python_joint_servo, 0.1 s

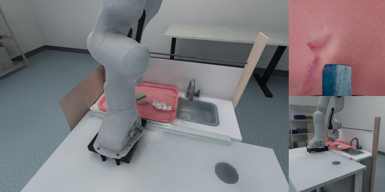R joints -32 19 33 -165 -86 171 125, 238 110 57, -4 3 -100, 10 -99 -3, 14. Camera -404 -233 541, 76 26 -60, 32 -95 0
arm.servo_j([-0.563, 0.335, 0.575, -2.888, -1.503, 2.991, 2.178])
arm.gripper.move(0.014)

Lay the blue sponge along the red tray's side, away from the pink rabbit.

arm.servo_j([-0.489, 0.401, 0.578, -2.864, -1.531, 2.925, 2.345])
arm.gripper.move(0.011)
